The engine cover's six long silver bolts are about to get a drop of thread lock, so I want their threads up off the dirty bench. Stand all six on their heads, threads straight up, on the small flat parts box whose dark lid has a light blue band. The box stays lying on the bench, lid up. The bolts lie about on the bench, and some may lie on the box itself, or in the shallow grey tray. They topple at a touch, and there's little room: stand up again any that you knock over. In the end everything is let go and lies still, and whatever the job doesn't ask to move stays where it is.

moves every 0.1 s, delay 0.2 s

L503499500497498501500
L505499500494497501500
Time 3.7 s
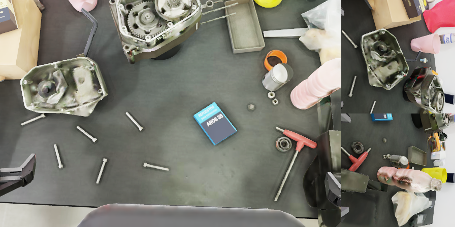C573 R586659275480558579597503523107e574627152 L426658286527557578594501467107e419624161

L508496502487493504500e482536543
L506498502480489506500e469555585
L505500500470484509460e396492606
L502497502477490509460e406477585
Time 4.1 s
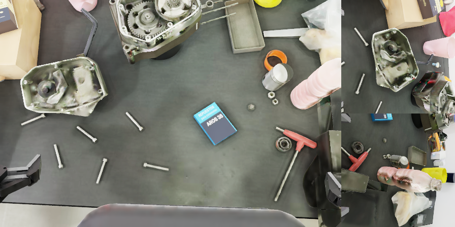C573 R586659275480558579597503523107e574627152 L428660284521568570597496475107e414629168

L502504492461484510460e383432605
L501512487448478509460e382403630
L497524481434472509463e392370655
L488541473421468509475e420317683
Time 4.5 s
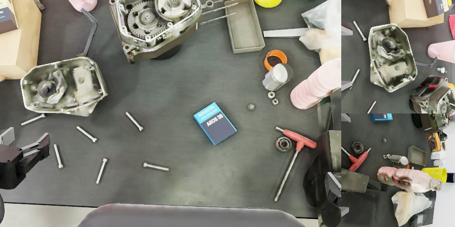C573 R586659275480558579597503523107e574627152 L435659290517574565598492483061e396627186

L476555469414465512490e470294700
L466561473418465514500e508323684
L460563482425464516500e537365665
L460556495444469518500e546412631
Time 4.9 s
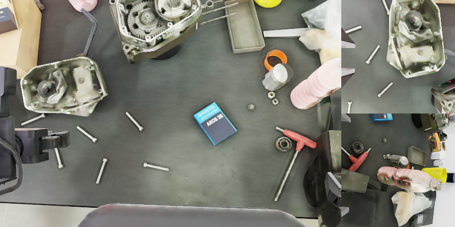C573 R586659275480558579597503523107e574627152 L446663286524594523597475498031e374599220

L474547504466478515500e544456595
L488530504485492510500e528488550
L496512497495500504500
L500502498
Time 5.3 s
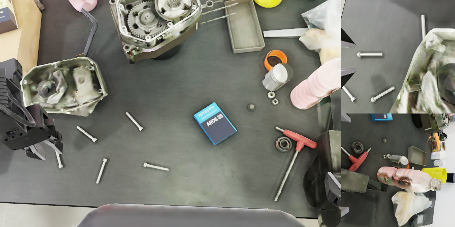C573 R586659275480558579597503523107e574627152 L437679283513596473594497535031e381571255

hold
hold
L500504500500500500484
L500508500500500500484
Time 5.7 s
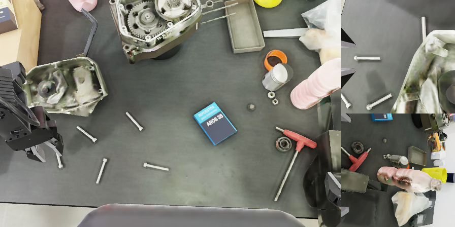C573 R586659275480558579597503523107e574627152 L436680283511595471594500535031e383572258

L500514500500500500488
L500519500e501513505
L499520500e501515504
L499519498
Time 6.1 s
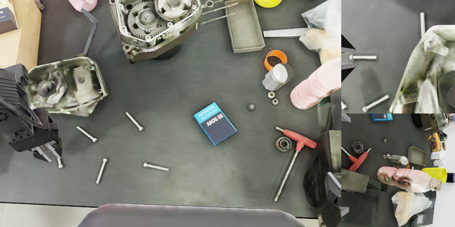C573 R586659275480558579597503523107e574627152 L437684283511595471594499535015e384573260

L499513499
L500509500
L500505501
L499503500e496508495
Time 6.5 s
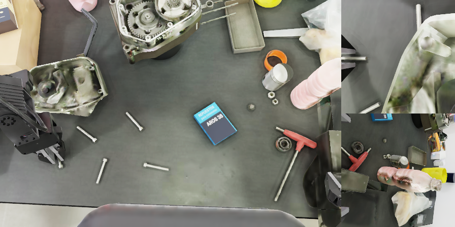C573 R586659275480558579597503523107e574627152 L436690283511595471594500535015e385577261

Le495507494
hold
hold
hold
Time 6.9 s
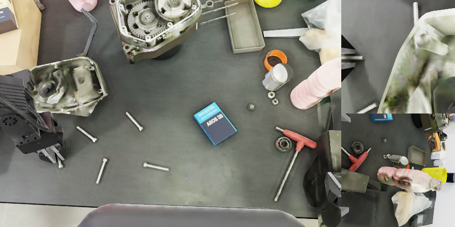C573 R586659275480558579597503523107e574627152 L436691283511595471594500535015e384579261

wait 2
L500501499500499500486
L500501499500499500486
L500499499500500500493
L500499499500500500495
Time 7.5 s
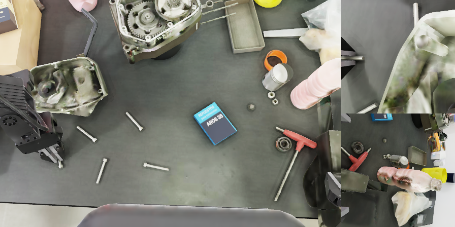C573 R586659275480558579597503523107e574627152 L436691283511595471594500535007e384579261

L500499499500500500495
L500499500500500500495
hold
hold
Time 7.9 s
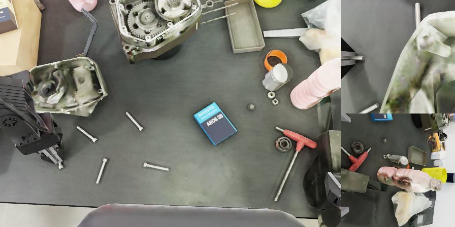C573 R586659275480558579597503523107e574627152 L436691283511595471594500535007e384579260

L500496500
L500492500
L500492501e493503490
L500494501e494505491
L501497499
hold
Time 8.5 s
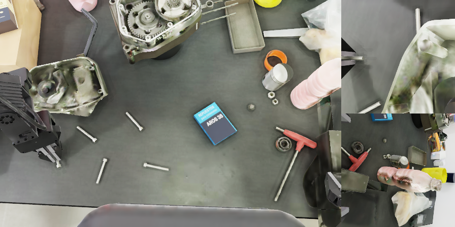C573 R586659275480558579597503523107e574627152 L436688283511595471594500535007e383579258

hold
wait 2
L502494501
L503488501
L518479505504502500495
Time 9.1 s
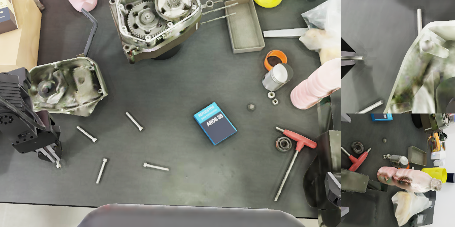C573 R586659275480558579597503523107e574627152 L436687282510595470594501535007e382580257

L530474509507504501495
L547477513513509503495
L556484516518513505495
L559489513520517504495e528500534
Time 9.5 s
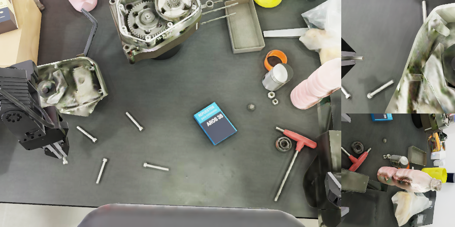C573 R586659275480558579597503523107e574627152 L444680285508597477595500532007e383578259

L557495511520518504495e531506535
L556499508520516502495
L557500507521517501495
L554501506521517500495
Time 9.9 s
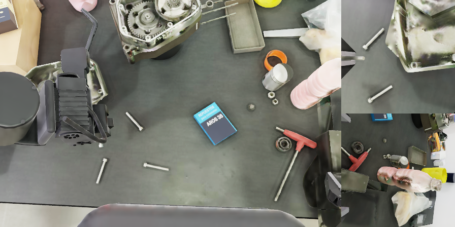C573 R586659275480558579597503523107e574627152 L466676293499600507599500511007e394577271

L553501506521518499495
L549503505520517498495
L546504505520517497495
L542505505520516496495
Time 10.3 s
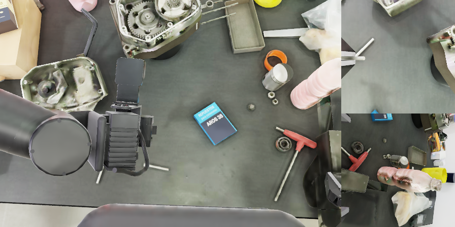C573 R586659275480558579597503523107e574627152 L490674299507590543599499485006e413580285

L539505506520516495495
L535506506520516494495
L532506506520515493495
L527508505518515492495e510530499
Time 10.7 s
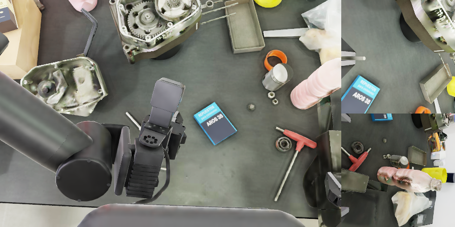C573 R586659275480558579597503523107e574627152 L507674304528571565592499461006e426587290

L525508505517515491495e502532496
L520510507516513490495
L520511508516513489495
L519514507513512490495
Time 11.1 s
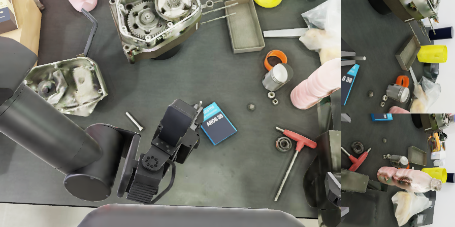C573 R586659275480558579597503523107e574627152 L517674306549550572583500444006e430596289

L517516508510510492495e500535489
L512516506506505495495e498529489
L505517506
L504512501
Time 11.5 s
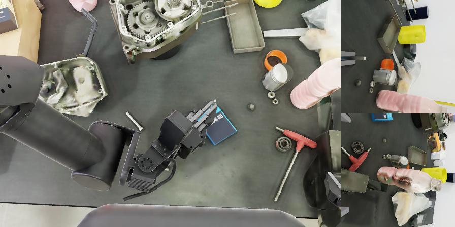C573 R586659275480558579597503523107e574627152 L525678309566529570573501431006e431607287

L503507499
L502504499
L502503500e494506496
L502501500e494505497
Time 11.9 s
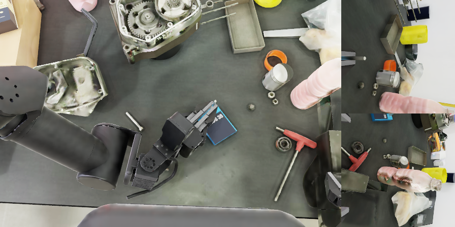C573 R586659275480558579597503523107e574627152 L526682310566528570573501432006e431613285

hold
hold
hold
hold
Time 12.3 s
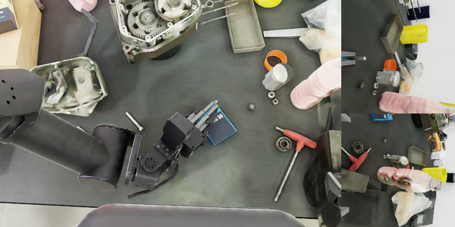C573 R586659275480558579597503523107e574627152 L526682310566528570573500431006e430614284

L500502500
L500502500
L500502500
L500502500
L500502500
L500502499
L500502499
L500502499
L499502499
L500502499
L500502499
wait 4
L499502499499500501514
L499502499499500501509
L500501499500500501506
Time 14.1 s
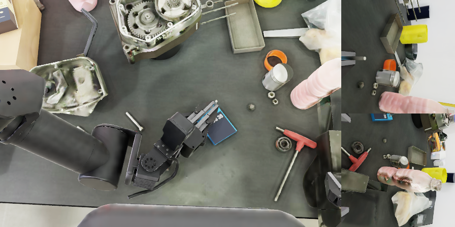C573 R586659275480558579597503523107e574627152 L527682310566527570573500432007e430614284

L501497500
L500497499
L499496499e493501498
L491493496e486498497
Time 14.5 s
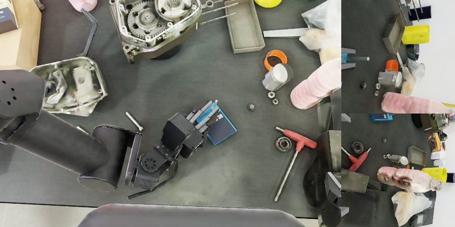C573 R586659275480558579597503523107e574627152 L526683310566528570573500431015e429614283

L484490494
L471492494491489507500
L460493496483479513500
L466490495477476513500
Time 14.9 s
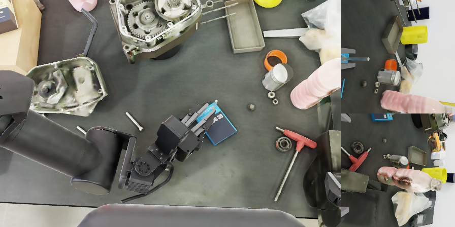C573 R586659275480558579597503523107e574627152 L521681308563532571575500434015e425612283

L472492499475473513500
L476491500473472510500
L477492500472472507500e494487502
L474493501470471503500e488489498
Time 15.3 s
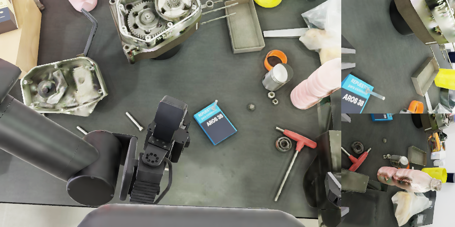C573 R586659275480558579597503523107e574627152 L506682306524567570594500467015e421603285

L473494502469470500500
L473494504469469497500
L473495505469467494500
L474499504469466489500
